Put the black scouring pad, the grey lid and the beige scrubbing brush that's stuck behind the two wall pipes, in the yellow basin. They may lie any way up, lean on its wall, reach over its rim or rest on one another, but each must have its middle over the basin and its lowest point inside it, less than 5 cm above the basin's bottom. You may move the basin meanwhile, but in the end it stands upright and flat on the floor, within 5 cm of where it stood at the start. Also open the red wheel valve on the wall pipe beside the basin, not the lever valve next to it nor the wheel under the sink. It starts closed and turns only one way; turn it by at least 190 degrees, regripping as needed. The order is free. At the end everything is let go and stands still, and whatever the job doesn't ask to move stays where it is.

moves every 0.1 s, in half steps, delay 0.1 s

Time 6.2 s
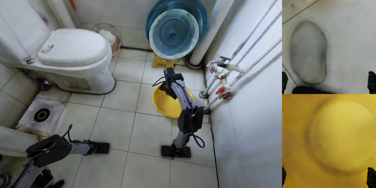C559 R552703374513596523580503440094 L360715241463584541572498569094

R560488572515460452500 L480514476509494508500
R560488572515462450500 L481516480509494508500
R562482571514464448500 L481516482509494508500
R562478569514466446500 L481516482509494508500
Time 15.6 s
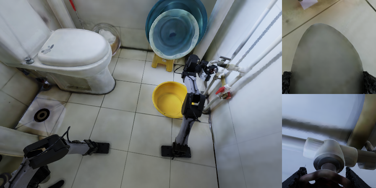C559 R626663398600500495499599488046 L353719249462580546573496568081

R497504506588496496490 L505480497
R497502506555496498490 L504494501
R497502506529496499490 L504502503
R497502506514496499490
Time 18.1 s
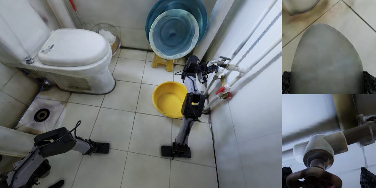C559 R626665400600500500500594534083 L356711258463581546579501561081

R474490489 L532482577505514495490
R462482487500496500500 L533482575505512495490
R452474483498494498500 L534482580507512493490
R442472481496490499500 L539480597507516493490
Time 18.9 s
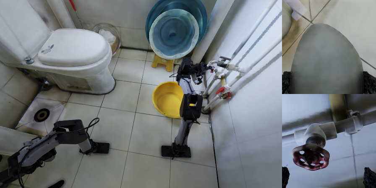C559 R616668400600500507498597525087 L362704279471581551589503546081

R474464485 L535484572508508491490
R480462486486498497500 L536486570508506491490
R490470486468500496500 L537490574508508489490
R495476485452502495500 L542488591506514491490
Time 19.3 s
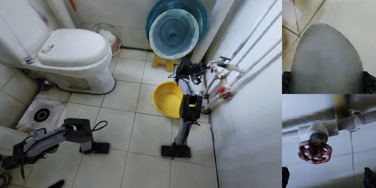C559 R613666400600500510498598521087 L365701290475581554592503538081

R495476485464502495500 L534490567505508493490
R494476487450502495500 L537496564506506491490
R494476487434502494500 L540500567506506491490
R494474487418502491500 L548500582503512493490
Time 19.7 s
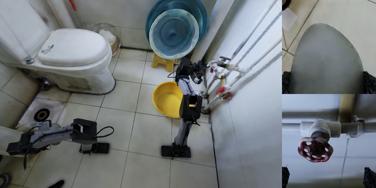C559 R613667400600500510499600501087 L369699300480580556595503531081

R494474487434502494500 L534498559503506496490
R494474487430502493500 L529502552500504498490
R494474487426502492500 L531506553500504498490
R494474487412502492500 L542508569500510500490
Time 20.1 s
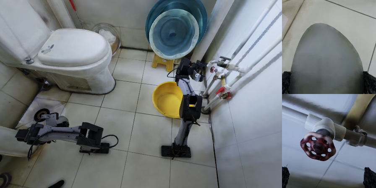C559 R613667400600501510503592461087 L378698312490580559598497521081

R494474487432502493500 L525504549
R494474487430502493500 L524502543499502504490
R494474487422502492500 L528504544499502506490
R494474487412502492500 L546506557501510506490
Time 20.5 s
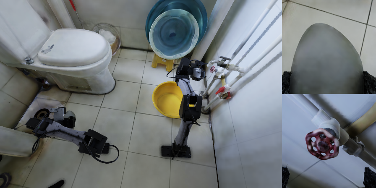C559 R613667400600501510505575434087 L385698320496580560599495514081

R494474487432502493500 L529504542501504506490
R494474487430502493500 L528500538503500507490
R494474487422502492500 L531500538503500507490
R494474487412502492500 L552500546504508509490
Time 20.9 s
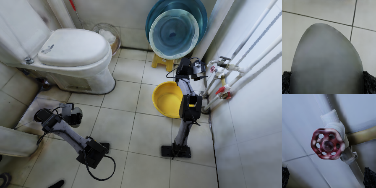C559 R613668400600502509508544411087 L395698326502581559600494504081

R496474487432502493500 L532500536504502509490
R494474487432502493500 L530500534505498507490
R494474487424502492500 L536498535507498507490
R496474487412502492500 L556496539507506507490
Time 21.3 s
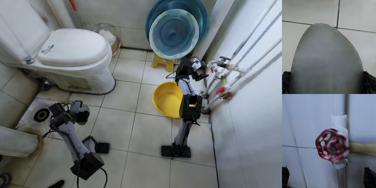C559 R613668400600502509509507401087 L405699331507581558600494495081

R496474487432502493500 L535494533509500508490
R494474487430502493500 L532494534511496508490
R494474487424502492500 L538494536511496508490
R494474487414502492500 L560492540513504508490
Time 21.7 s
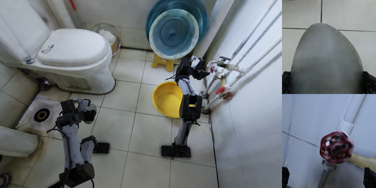C559 R613668400600502509509469405087 L416699333513583555599494486081

R496474487434502494500 L538488538515496507490
R494474487432502493500 L537488540515494505490
R494474487426502492500 L545488543516494503490
R494474487416502490500 L565488545518502503490
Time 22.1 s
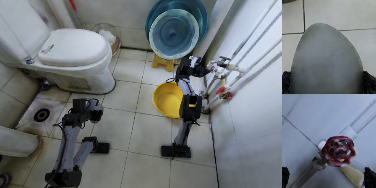C559 R613668399600502508507431428087 L429700334517583552597496475081

R496474487434502492500 L546486545518498501490
R494474487444500494500 L546486549518494501490
R494470489454502494500 L556484551518496499490
R496470489454502494500 L578480551518504499490
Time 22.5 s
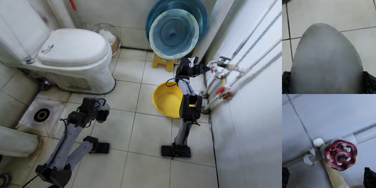C559 R613669399600502508505410456087 L438700335520584551595496469081

R496470487466502496500 L560476552521500496490
R495474483480500496500 L561466556525498495490
R494476479490500498500 L573458558528500493490
R495478475494500499500 L593456558526506491490
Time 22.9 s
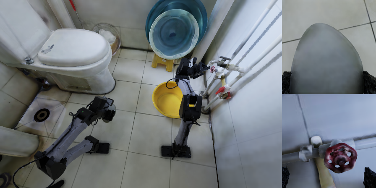C559 R613669398600501508503402481087 L449704336522586546592498460081

R494470477 L575458555526502491490
R493474470496498499500 L575458557527500489490
R493482462490496498500 L582458554525502488490
R494492456482496499500 L600458555525508488490
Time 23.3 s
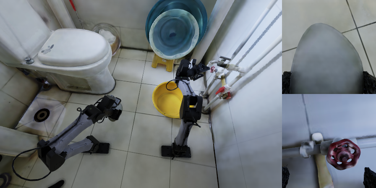C559 R613670397600502509503401486087 L458704338524586545589499454081

R494486464488498498500 L582460552523504488490
R497484461490498498500 L582460552523504486490
R501488451488500498500 L590460551523504486490
R505492442486500497500 L607460550523510486490
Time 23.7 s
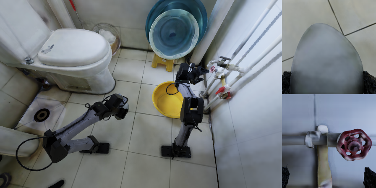C559 R613674391599503511503400502087 L470704341528586543585499447081

R505484454494502497500 L589462547523506486490
R512482449501506496500 L587462547521506486490
R519484442505510495500 L593462546521508486490
R527488430505512495500 L611462547521512486490
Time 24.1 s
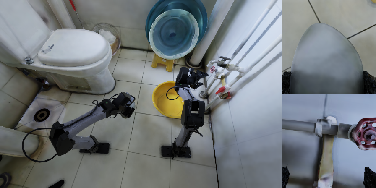C559 R612678385599504512502401515087 L481704343532586541581499441081

R527478440511512494500 L594464542519510485490
R532470447515512495496 L594466540519510485490
R535468452517512495500 L601466537519514485490
R542474449515512495500 L617468536519518485490
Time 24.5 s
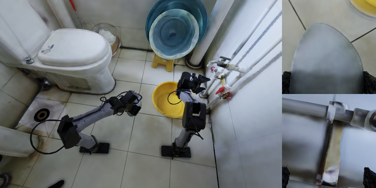C559 R615681379600503509501402521086 L491703346534585540578498437081

R534472458515510495500 L600468533517516485490
R535472466517508495500 L598468532517516485490
R535468474517506495500 L604468532515518485490
R543468476517504495500 L622470531515522485490
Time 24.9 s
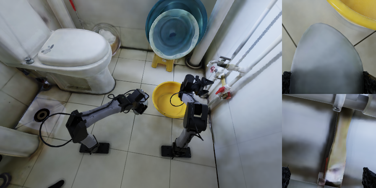C559 R621682373600502505501403522084 L503703349537584538573499431081

R535468478517504495500 L602474523513518486490
R534468484517504495500 L600476521513518486490
R531468487517502495500 L604476521513520486490
R537470489517502497500 L620476524513522486490
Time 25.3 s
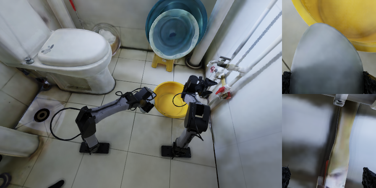C559 R626682372600502504501403522084 L514703351541584536567499426081

R532470490517504497500 L595484516510520490490
R530470493517504497500 L590490517508518491490
R529468497517502495500 L590494521507516493490
R535468498517502495500 L605498528507516493490
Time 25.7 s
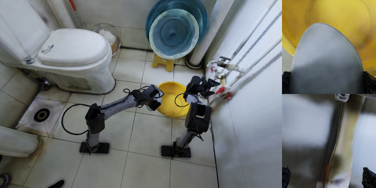C559 R631682371600502504502403522084 L528702355547582534560498420081

R529468499517502495500 L579502515507514495490
R530466502517504495500 L572512516505510497490
R529466506517502495500 L573518522505508497490
R536468505517504495500 L589518535505508493490
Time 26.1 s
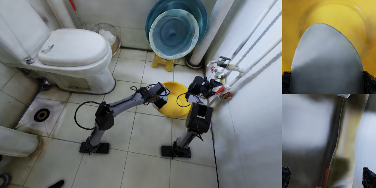C559 R634681370600502504501402521084 L539704359549581532557498418081

R536474503515504497500 L585538534505506495490
R534478504513504496500 L578552531505506497490
R529478506511502498500 L570556527505504497490
R523480506511502498500 L565564524505504495490
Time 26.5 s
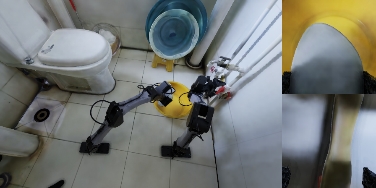C559 R638680370600502504501402519084 L549709365551580532556498417081

R519482506511502498500 L557570521507504495490
R515484505511504498500 L557574521507504493490
R514486503509504498500 L554544518510504490490
R514486503509504498486 L557538523511504486490
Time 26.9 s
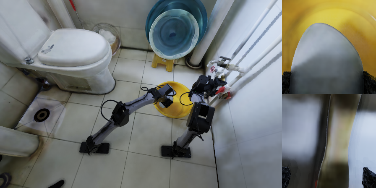C559 R639679371600502505501402519084 L553722368547583530556498417081

R514488501509504498486 L555530522513504484490
R512488500509504498492 L558532525513504482490
R512488500509504498500 L553536522513502484490
R510488500509504498482 L547532519511502486490
